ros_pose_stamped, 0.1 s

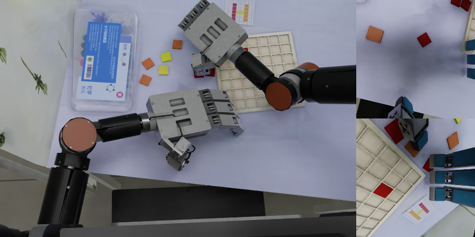R 541 -48 11, 16 -24 -96, -98 -13 -13, 17, tips -101 -69 133, -90 -97 126, -65 -114 123, -39 -129 119. L 270 -2 34, -12 15 -98, 70 -69 -20, 141, tips -105 37 147, -155 201 129, -125 218 128, -93 232 128. Camera 85 36 907, 28 -1 -96, -4 -100 0
right_pose: {position: {x: 0.5405, y: -0.0481, z: 0.0113}, orientation: {x: 0.737, y: -0.660, z: 0.142, w: 0.036}}
right_gripper: {position: 0.0173}
right_thumb: {thumb_x: -0.1007, thumb_y: -0.0693, thumb_z: 0.1332}
right_index: {index_x: -0.0900, index_y: -0.0975, index_z: 0.1264}
right_middle: {middle_x: -0.0650, middle_y: -0.1139, middle_z: 0.1230}
right_ring: {ring_x: -0.0393, ring_y: -0.1292, ring_z: 0.1191}
left_pose: {position: {x: 0.2700, y: -0.0024, z: 0.0343}, orientation: {x: -0.918, y: -0.385, z: 0.028, w: 0.095}}
left_gripper: {position: 0.1409}
left_thumb: {thumb_x: -0.1048, thumb_y: 0.0370, thumb_z: 0.1468}
left_index: {index_x: -0.1546, index_y: 0.2013, index_z: 0.1294}
left_middle: {middle_x: -0.1249, middle_y: 0.2185, middle_z: 0.1281}
left_ring: {ring_x: -0.0932, ring_y: 0.2321, ring_z: 0.1281}

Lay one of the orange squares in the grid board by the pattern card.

right_pose: {position: {x: 0.5415, y: -0.0543, z: 0.0113}, orientation: {x: 0.737, y: -0.660, z: 0.143, w: 0.036}}
right_gripper: {position: 0.0202}
right_thumb: {thumb_x: -0.1002, thumb_y: -0.0689, thumb_z: 0.1335}
right_index: {index_x: -0.0897, index_y: -0.0969, index_z: 0.1259}
right_middle: {middle_x: -0.0647, middle_y: -0.1134, middle_z: 0.1226}
right_ring: {ring_x: -0.0393, ring_y: -0.1293, ring_z: 0.1191}
left_pose: {position: {x: 0.2701, y: -0.0025, z: 0.0345}, orientation: {x: -0.918, y: -0.385, z: 0.029, w: 0.094}}
left_gripper: {position: 0.1419}
left_thumb: {thumb_x: -0.1049, thumb_y: 0.0377, thumb_z: 0.1467}
left_index: {index_x: -0.1542, index_y: 0.2007, index_z: 0.1299}
left_middle: {middle_x: -0.1246, middle_y: 0.2179, middle_z: 0.1284}
left_ring: {ring_x: -0.0931, ring_y: 0.2321, ring_z: 0.1281}
